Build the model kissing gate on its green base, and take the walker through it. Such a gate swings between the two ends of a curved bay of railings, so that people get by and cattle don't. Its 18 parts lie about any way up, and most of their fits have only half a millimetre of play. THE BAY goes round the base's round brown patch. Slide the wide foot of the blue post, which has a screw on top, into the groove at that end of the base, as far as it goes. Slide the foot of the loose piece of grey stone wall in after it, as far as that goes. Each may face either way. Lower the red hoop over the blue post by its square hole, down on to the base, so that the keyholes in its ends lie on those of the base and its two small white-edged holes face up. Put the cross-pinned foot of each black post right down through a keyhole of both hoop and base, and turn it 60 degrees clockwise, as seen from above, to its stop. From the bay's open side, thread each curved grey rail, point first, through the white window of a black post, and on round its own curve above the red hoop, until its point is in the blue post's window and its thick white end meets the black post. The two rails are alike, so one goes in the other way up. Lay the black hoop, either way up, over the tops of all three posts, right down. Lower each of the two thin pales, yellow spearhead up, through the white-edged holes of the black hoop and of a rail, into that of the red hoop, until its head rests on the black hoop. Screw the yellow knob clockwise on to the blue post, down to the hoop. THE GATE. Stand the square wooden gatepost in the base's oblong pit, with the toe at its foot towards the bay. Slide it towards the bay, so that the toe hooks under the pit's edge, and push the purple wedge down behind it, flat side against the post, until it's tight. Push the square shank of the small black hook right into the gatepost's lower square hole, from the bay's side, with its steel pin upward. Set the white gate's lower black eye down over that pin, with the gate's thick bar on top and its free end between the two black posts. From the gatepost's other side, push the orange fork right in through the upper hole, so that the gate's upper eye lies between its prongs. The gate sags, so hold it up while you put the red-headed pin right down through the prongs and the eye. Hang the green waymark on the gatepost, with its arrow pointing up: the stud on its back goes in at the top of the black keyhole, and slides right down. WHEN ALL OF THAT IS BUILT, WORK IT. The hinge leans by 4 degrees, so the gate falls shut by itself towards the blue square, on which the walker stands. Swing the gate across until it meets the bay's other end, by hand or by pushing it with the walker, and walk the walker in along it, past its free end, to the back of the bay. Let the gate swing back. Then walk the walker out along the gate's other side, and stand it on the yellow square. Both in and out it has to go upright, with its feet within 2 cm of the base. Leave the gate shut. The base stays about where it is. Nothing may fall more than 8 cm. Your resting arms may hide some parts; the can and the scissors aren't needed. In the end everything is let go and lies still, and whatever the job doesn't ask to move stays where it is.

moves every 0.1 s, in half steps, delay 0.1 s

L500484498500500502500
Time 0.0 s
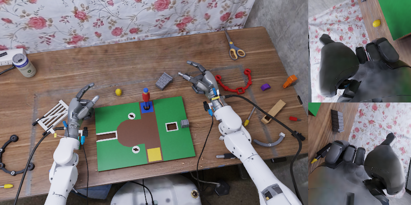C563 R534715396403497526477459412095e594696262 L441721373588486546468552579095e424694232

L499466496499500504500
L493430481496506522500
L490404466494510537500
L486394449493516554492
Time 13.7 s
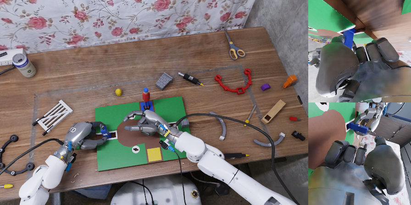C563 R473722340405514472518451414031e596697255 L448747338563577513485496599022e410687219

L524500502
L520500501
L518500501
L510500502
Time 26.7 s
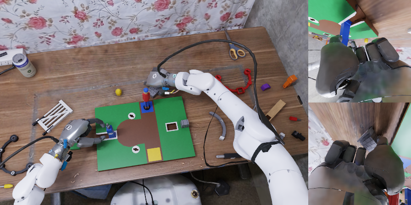C563 R502753398514594531576510435046e570663305 L446738338563577513485496599036e407685215

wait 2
R502488500
R502472500
R498450502 L502482500
R489434502 L502464500502498502500
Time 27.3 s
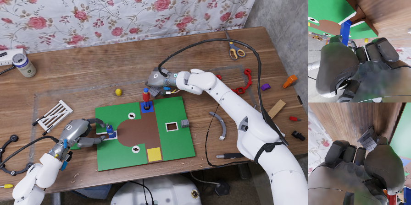C563 R504751397515594530575508435045e573663305 L446738338563577513485496599036e407684215

R486414502501498506490 L506422503505496507500
R488402498499498508490 L512390502507494509500
R487376496498498512490 L524362504512494514500
R483356491495498515490 L530354505513492516500
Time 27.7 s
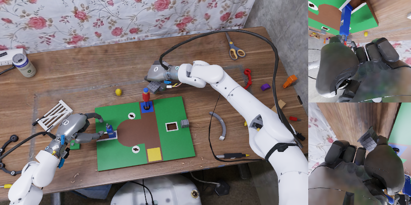C563 R503736396512595527575509435045e582660305 L447722338558580517481493598036e404680208

R480346486495498519490 L536350504517494521500
R480346485494498521490 L540350505518494523500
R482350477492498525490 L547354508526502529507
R480352472491496527490 L555360509531508534507
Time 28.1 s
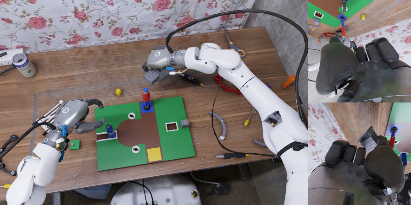C563 R500708391499598520574514435045e590655305 L454694340543585529479479595038e400674204

R478358464490496533490 L555386511541520535505
R475362455488496536490 L555410511547532536500
R471378440486492544490 L545450510543540534500
R466392427485490550490 L534470514543546532500
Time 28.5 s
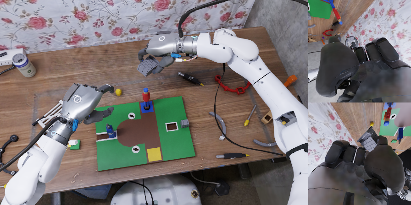C563 R496681382475596510572526435045e597654303 L465673341528583548504449586043e395668211

R462446412486488557490 L526490516538552529500
R459492404490486561490 L523500518532556528500
R469554418492488547490 L520510524524558524500
R476580439494490536490 L522512526519560521500
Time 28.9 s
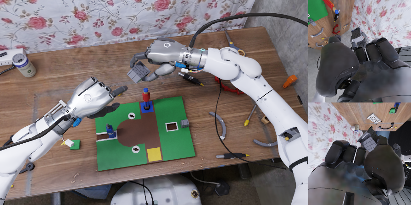C563 R488672365439579499563548439045e601664295 L472670343533574558547434558043e393663227

R484572465496494524490 L522520528510550516500
R491562482498498514490 L520522528502538512500
R495538493499498508490 L516522523499520506500
R496524497 L511516518498508502500
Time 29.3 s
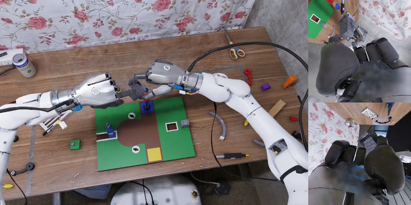C563 R485686358428569495558556440045e597674291 L476675347543575551570437534043e398661250

R496508501 L505514507
R496496501 L504504503
R496490499
R496490499
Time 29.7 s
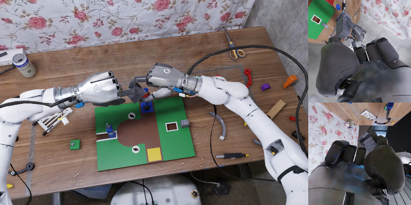C563 R485690358428569495558555440045e596675291 L477677348543576549571438533043e400661254

R496490499
R496490499
R496492499
R498494500
R498498500
hold
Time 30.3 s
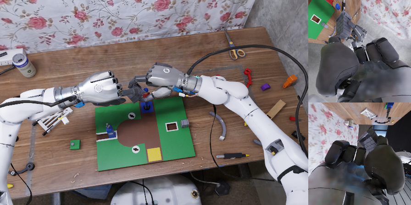C563 R485689357427568495557556440045e596675291 L477677349543576549571438533043e400661254

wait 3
L500508502500502502500
L501516504501502504500
L506522511
L511526516
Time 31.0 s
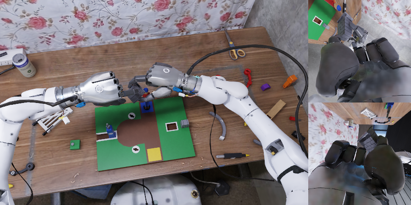C563 R485688357427568495557556440045e596675291 L477679349543576549572439532043e400661255

L513526516
L511526516
L510522516e506496513
L510520514e506496511
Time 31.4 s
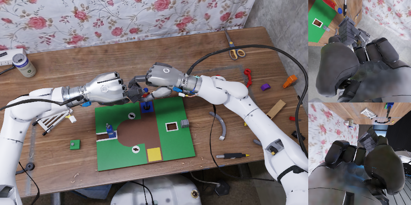C563 R485688357427568495557556440045e596675291 L480684352543576549572439532043e403662258

L509518510
L507514509
L503506505
hold
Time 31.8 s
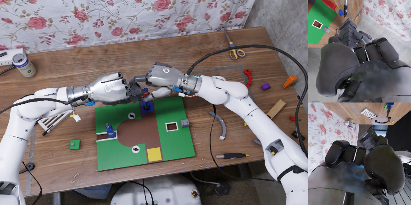C563 R485688357427568495557556440045e595675291 L482687354543576549572439532043e404662260

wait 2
L498500502
L495500503
L495500503500500502460
L498500502500500502460
L500498500500500500477
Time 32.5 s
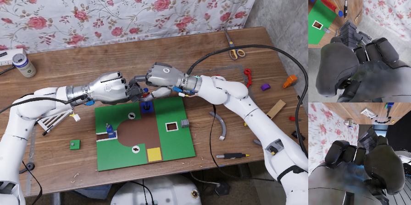C563 R485688357427568495557556440045e595675291 L481687355542576549573439532027e404662260

L500500498500500500477
L500500498500500500477
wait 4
R500500500500500500519
R500500500500500500519
R500500500500500500516
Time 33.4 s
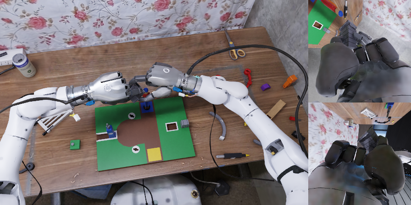C563 R485688357427568495557556440051e595675291 L482687354542576549573439532027e404662260

hold
hold
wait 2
R512490502
R522480502
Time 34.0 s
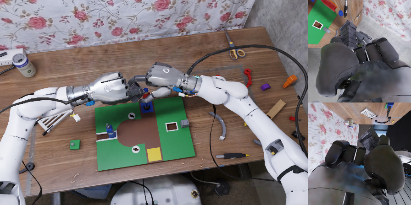C563 R485688357427568494557556440058e596674291 L482687354542576549573439532027e404662260

R534468504
R540460505
R532468505
R520478503
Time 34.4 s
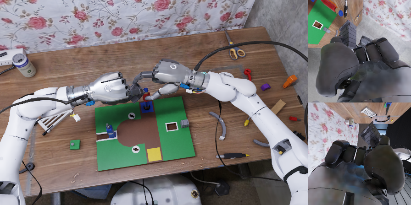C563 R491683358427568494557556440058e600672290 L482687354542576549573439532027e404662260

R510490502
R506496503
R502498502
hold
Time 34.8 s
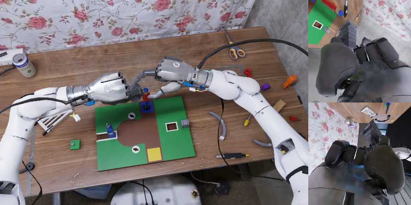C563 R493681358427568494557556440058e601672290 L482687354542576549573439532027e404662260

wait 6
R502478502505504509500 L500482500
R503456505509506518500 L498464500498498500490
R504430501514508527500 L482422497497490495490
R503412496515510529500 L469392493495484493490
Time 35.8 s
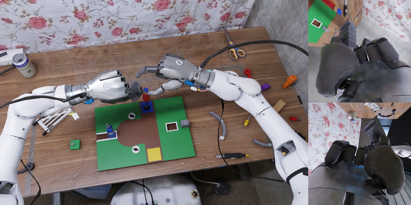C563 R493674359421562500550564442058e602673288 L481682354542577548571439535027e402661258

R499386482517512531500 L440396482488472490490
R499370471519512532500 L423414473482464487490
R494366450519512530493 L400468465472454485490
R490370439518514525493 L394502458464448484490
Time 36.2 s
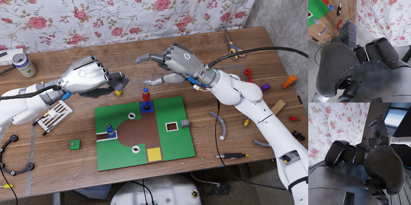C563 R493651356411542514529580447058e605677282 L467662351540578548554438557027e393655244

R471400410515514519490 L401552459459454489490
R456424389514514513493 L420574460461462491490
R435490380506508503490 L429598466463466492490e495454424
R427540388501506494492 L434610469465468492490e506502442
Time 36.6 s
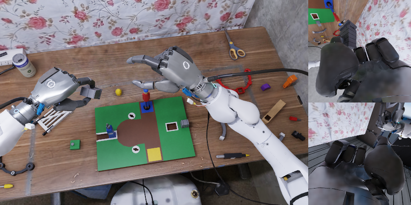C563 R486633339409530529515587454044e606684271 L447670344534586538524453585027e386642220

R422588408494504487490 L438624469465470490490
R422606420490500484493 L435628475467472490490
R425620437487498480500 L445636479469476491490e514572476
R426622445488498478500 L453642480469478491490e521588483
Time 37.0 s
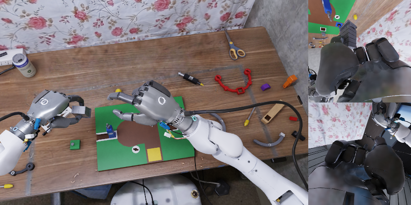C563 R471650323414540532522585451031e603692261 L434694339533592523503474597027e387646212

R428624456488496476500 L468642485473482491490
R429630462486494473500 L473638491479486494490
R431632474485494471500 L483634491481488495490e526570513
R432630481483494469500 L489628490483490493490e530568515
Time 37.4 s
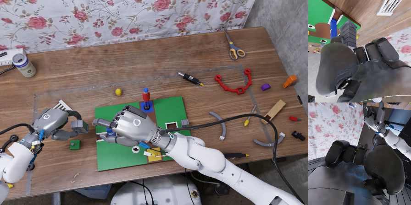C563 R459672316422556527536576446031e598696258 L427718337535593513491490599027e391659211

R439630492482492462500 L499598496491494494490
R443628499480488460500 L502576498494496499490
R459610513480488460500 L508552499
R470596523481488458500 L510540500
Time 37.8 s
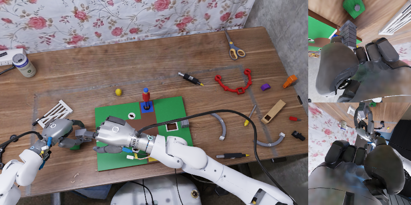C563 R447699314438577514556556440031e589697263 L426739335537593507486498599027e396670214

R485564526485490467500 L506522501
R494540523490490476500 L504508501
R501532520491492480500
R503528521491494482500 L504500501
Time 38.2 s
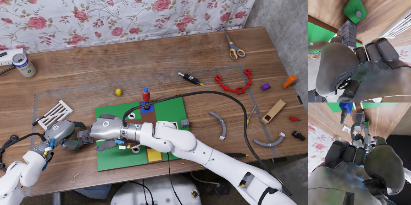C563 R444715319460592499573531439031e581693276 L426744335537593506485499599027e397672215

R500516510496496489500 L504502499
R497504504 L504502499
R497502495
R499502496
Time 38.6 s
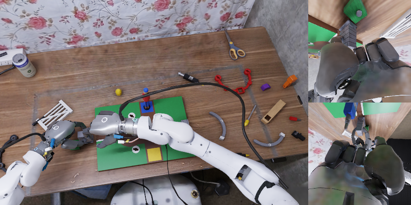C563 R444717322466594496576525440031e578691280 L426744335537593506486499599027e397673215

R499502496
R499502496
R499502496
hold
hold
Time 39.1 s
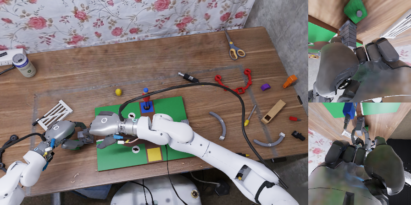C563 R444717322466594496576525440031e578691280 L426744335537593506486499599027e397673215

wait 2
L504500501498500498490
L508502501
L510502502
L510504502
L514504502
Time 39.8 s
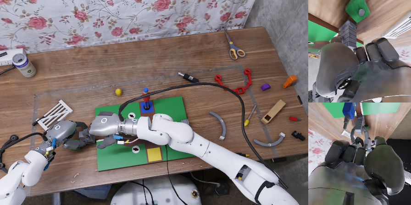C563 R444717321466594496576525440031e578691280 L428745336538592506486500599027e398673215

L514504500
L514502500
L514500502
L514502500501498496490
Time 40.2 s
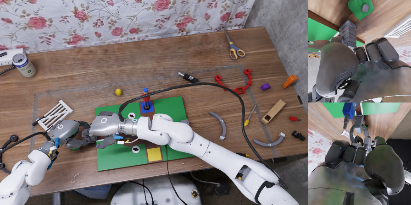C563 R444717321466594496576525440031e578691280 L431745336538592506486499599027e398674215

L512504500501498494490
L512504500499500494490
L510502502499500494490
L510500502
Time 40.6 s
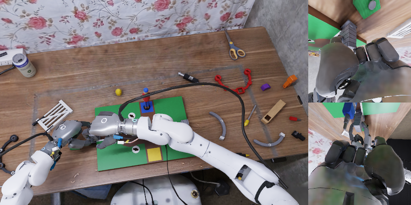C563 R444717321466594496576525440031e578691280 L434745336541591507485500599027e399675215

L510500500
L508500499
L508500499
L506500499
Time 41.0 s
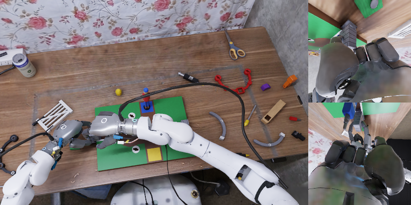C563 R444717321466594496576525440031e578691280 L434745337542591507485500599027e400676215

L506500499
L506500499
L506500499
L504500499
L504500499
L504500499
L504500499
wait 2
L502502498500500498521
L502502500500500498521
L500502500500500498515
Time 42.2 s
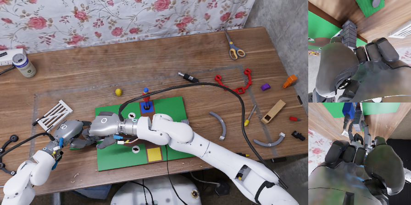C563 R444717321466594496576525440031e578691280 L436745336543590507485500599033e400676215

L489502502
L489500502
L493498503
L493500503
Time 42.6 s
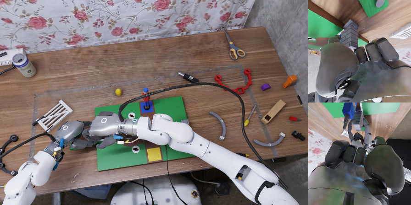C563 R444717321466594496576525440031e578691280 L436745336543590506485500599041e400676215

L492492501
L490482498
L488474498
L488470496
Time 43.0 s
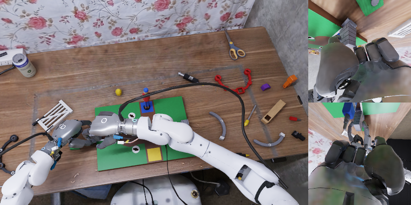C563 R444717321466594496576525440031e578691280 L434743336543590507485500599041e399675215

L490474496
L492482497
L498492498
L500498498
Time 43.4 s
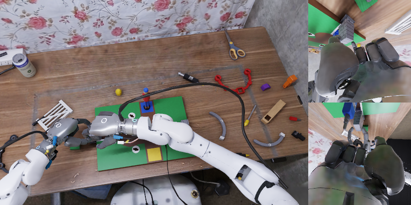C563 R444717321466594496576525440031e578691280 L432739336543590507485499599041e397673214

L503500496
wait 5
L490488498
L480476497
L448464493500498500490
